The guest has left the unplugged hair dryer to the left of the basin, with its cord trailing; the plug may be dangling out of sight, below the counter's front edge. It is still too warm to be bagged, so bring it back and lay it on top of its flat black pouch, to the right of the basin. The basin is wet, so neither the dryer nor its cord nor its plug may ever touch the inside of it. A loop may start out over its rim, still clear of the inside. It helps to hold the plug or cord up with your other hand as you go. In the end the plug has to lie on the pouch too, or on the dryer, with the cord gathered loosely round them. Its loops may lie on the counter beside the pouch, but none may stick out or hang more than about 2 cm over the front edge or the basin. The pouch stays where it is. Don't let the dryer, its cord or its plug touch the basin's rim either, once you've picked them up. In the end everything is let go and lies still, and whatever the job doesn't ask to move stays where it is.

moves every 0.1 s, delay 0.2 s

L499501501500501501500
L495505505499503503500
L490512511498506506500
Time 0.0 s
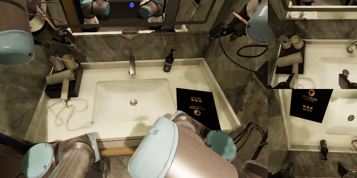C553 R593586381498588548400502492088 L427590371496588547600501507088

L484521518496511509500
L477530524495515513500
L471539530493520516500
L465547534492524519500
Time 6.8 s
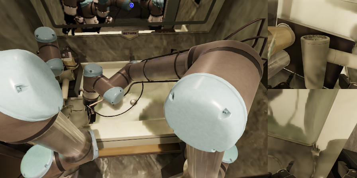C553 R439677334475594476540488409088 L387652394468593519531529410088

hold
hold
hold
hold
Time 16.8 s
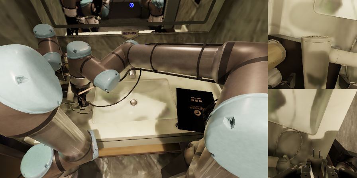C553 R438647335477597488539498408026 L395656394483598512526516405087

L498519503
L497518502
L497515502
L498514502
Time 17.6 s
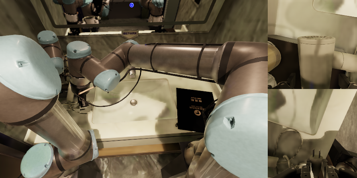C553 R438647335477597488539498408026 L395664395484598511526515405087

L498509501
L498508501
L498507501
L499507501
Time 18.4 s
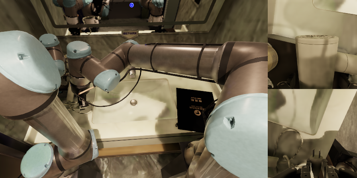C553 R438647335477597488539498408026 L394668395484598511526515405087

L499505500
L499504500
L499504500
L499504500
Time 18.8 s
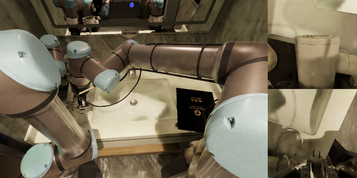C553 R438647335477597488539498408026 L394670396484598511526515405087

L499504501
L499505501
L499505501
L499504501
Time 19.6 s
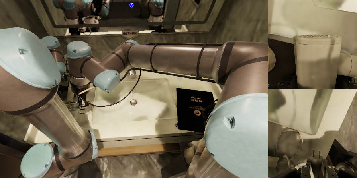C553 R438647335477597488539498408026 L394671396484598511526515405087

L500500500500500500460
L500500500500500500460
L500500500500500500460
L500500500500500500460
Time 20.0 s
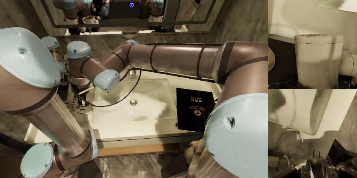C553 R438647335477597488539498408026 L393672396484598512526516405066

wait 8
L499494499
L498489499
L496483498
L495478499
L495480501
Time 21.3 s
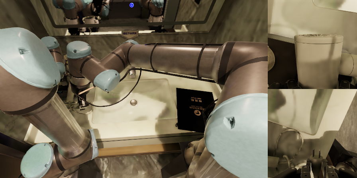C553 R438647335477597488539498408026 L393671395485598511526515405066

L497485501
L498490502
L499493502
L499495502
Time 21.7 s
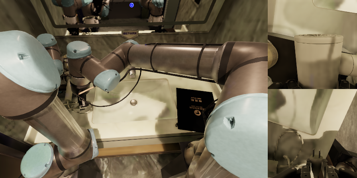C553 R438647335477597488539498408026 L392668395485598511526515405066

L499495502
L499496502
L499497501
hold
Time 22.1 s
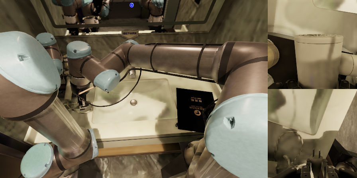C553 R438647335477597488539498408026 L392667395485598511526515405066

hold
hold
hold
hold
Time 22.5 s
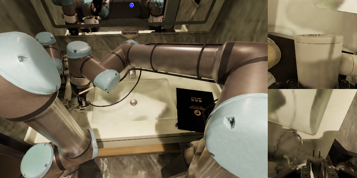C553 R438647335477597488539498408026 L392666395484598512526516405066

R500499500 L500495499
R500497500 L500489498500500501490
R500497500 L500489497
R501495500 L499484497
R501494500 L499482497
R501493500 L499479496
R501492500 L498478496500501501490
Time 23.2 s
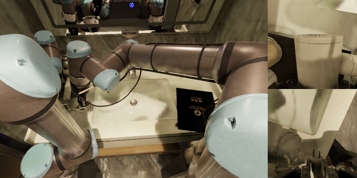C553 R438646335477597488539498408026 L392663395484598512526516405066

R501491500 L498477496
R501489500 L498476496
R501489501 L498476496
R501488501 L498475496
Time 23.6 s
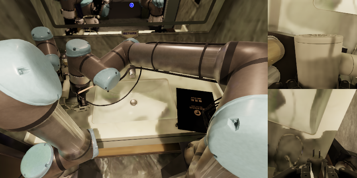C553 R439644334477597488539498408026 L391658394483598512525516405066

R502488501 L498475495
R501490501 L499479496499501500490
R503481501 L499469495
R504471501500501500490 L498458494499501501490
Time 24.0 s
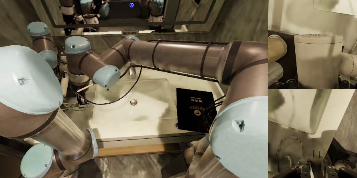C553 R439642334477597488539498408026 L391652393483598512525516404066

R507456502500502500490 L498450493499499502490
R509444503 L498445492
R513432504500503500490 L498444493500497502490
R515423506500504500490 L499445493500497501490
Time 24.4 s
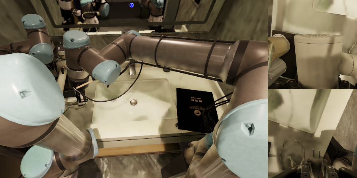C553 R440636335477597488538498408026 L391644391482598511524515404066

R518418507500504500490 L500445493500497501490
R520415508501504500490 L500445493500497501490
R522416509501505499490 L501442493500496501490
R523418510501507499490 L501439492500495501490
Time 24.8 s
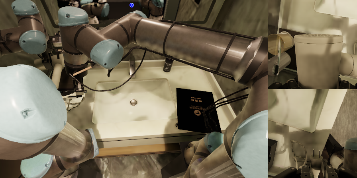C553 R443618336477597489536498407026 L390630390481598510526515405066

R526421511501509498490 L502436492500493500490
R527423512500511498490 L503434491500492500490
R530425514500512497490 L504431490500492500490
R532426515500512497490 L506429490500492500490
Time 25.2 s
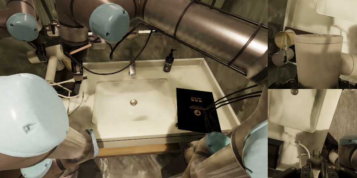C553 R448599338477597491531498405026 L390616388480597510530515406066

R534427517501512497490 L507427489500492500490
R536427518501512497490 L508425488500492500490
R536432519501511497490 L508426488500492500490
R536436519501511497490 L508428488500492500490
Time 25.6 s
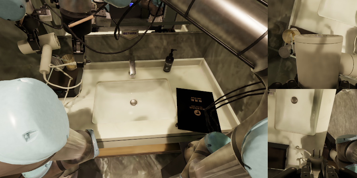C553 R455581342478597493521498402026 L391599386479597508536515408066

R533445518500510497490 L508436490500493500490
R530452517500509498490 L507442491500494500490
R525461514500507498490 L507453493500495500490
R521469512500506499490 L506461494500496500490
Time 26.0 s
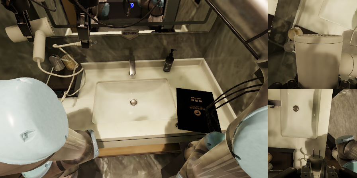C553 R463565347480598496512498401026 L393582383479597507542516411066

R515479508500504499490 L504474496
R510487505 L503484497
R505493503 L502491499
R503497502 L501496500
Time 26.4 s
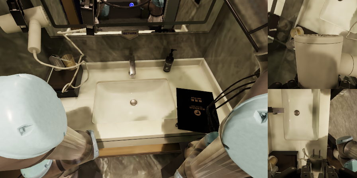C553 R469557350481598497507498400026 L394572381478597506545516412066

R501499501
hold
hold
hold
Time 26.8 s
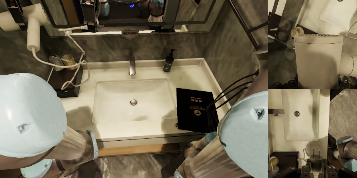C553 R470556350481598497506498400026 L395570381478597506546516413066

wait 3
R505501502 L506501499
R510501504 L512501498500498500490
R513500505500500499490 L516502498500497499490
R516499505 L520502497500496499490
R518499505 L522503496499496499490
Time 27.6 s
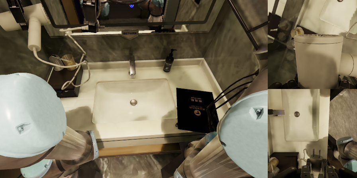C553 R470556351481598497506498400026 L396570381478597506546516413066

R520499506500500498490 L523503496499495499490
R521500506 L524503496499495499490
R521500506 L524502497500495499490
R519500505 L521502498500496499490
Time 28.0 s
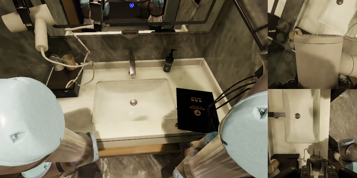C553 R474556352482598497506498400026 L401571381479598505549515414066

R519499505500500498490 L521502498500496499490
R519499506 L522502497500496499490
R520499506 L523502497499495499490
R520500506 L524503497499495499490
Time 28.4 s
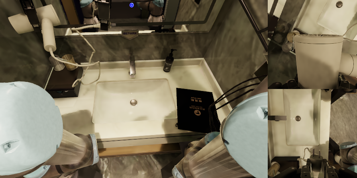C553 R479556354483599497506498400026 L406572380480598504553514416066

R521500506500501498490 L524503497499495499490
R521500506 L524503497500495499490
R521500506 L524503497500495499490
R520500506 L524503497500495500490
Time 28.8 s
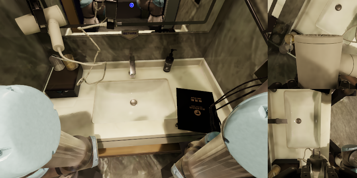C553 R483556356485599497506498400026 L412572380480598502556513418066

R520499506500500498490 L524503497500495499490
R520499506 L524503497499495499490
R521499506 L524503497499495499490
R521500506 L524503497499495499490
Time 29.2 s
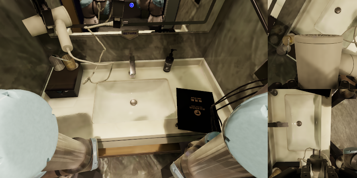C553 R488556357486599497505498400026 L418573379481598502560513421066

R521500506500500498490 L525503497499495499490
R521500506 L525503497500495499490
R521500506 L525503497500495499490
R520500506 L524503498500495499490
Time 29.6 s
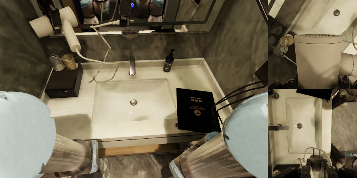C553 R493556359487599497505498400026 L423574379482598500563512423066

R520500506501500498490 L524503498500495499490
R520500506 L524503498500495499490
R521500506 L524503497499495499490
R521500506 L524504497499495499490
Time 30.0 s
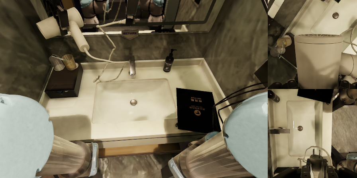C553 R497556361489599498505498400026 L429575378482598499566511426066

R521500506500501498490 L525504497499495499490
R521500506 L525504497499495499490
R521500506 L525504497500495499490
R520500506 L524503497500496499490
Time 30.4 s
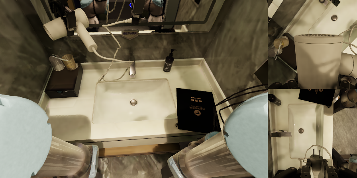C553 R502556363490599498505499400026 L435576378483599498569510429066

R520500506500500498490 L524503497500496499490
R520500506 L524504497500496499490
R520500506 L524504497499495499490
R521500506 L524504498499495499490
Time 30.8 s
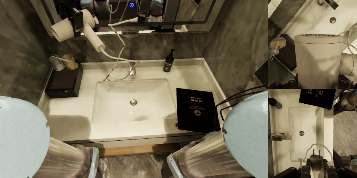C553 R507556365491600498504498400026 L441576377484599497572510431066

R521500506500500498490 L524504498499495499490
R521500506 L525504498500495499490
R521500506 L525504497500495499490
R520500505 L524504497500495499490
